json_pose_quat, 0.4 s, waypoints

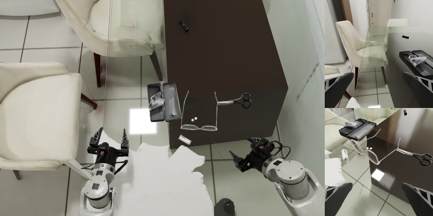R 372 -259 115, 63 41 -66, 56 -83 2, 82. L 452 214 106, 95 -12 -29, -13 -99 0, 82. Camera 72 13 1181, 40 1 -92, -3 -100 -2
{"right": {"position": [0.372, -0.259, 0.115], "rotation": [0.113, -0.871, -0.268, -0.397], "gripper": 0.082}, "left": {"position": [0.452, 0.214, 0.106], "rotation": [0.036, 0.800, -0.052, 0.596], "gripper": 0.082}}

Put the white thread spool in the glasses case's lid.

{"right": {"position": [0.381, -0.233, 0.107], "rotation": [0.123, -0.866, -0.296, -0.383], "gripper": 0.042}}
